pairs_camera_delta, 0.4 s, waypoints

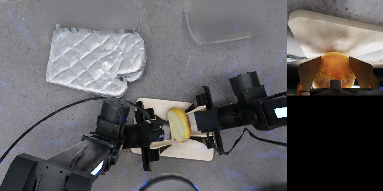R 113 79 690, -78 25 57, 18 97 -17, 57. L 58 102 687, 79 4 62, -12 -97 21, 57. Camera 723, 0 -18 -98

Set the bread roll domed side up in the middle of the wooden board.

R: position x=+11 y=+2 z=+7 rotation rx=-0.8 ry=+2.7 rz=+0.8 grip=-1 | L: position x=-12 y=-8 z=+8 rotation rx=+0.9 ry=-2.6 rz=-1.9 grip=-1
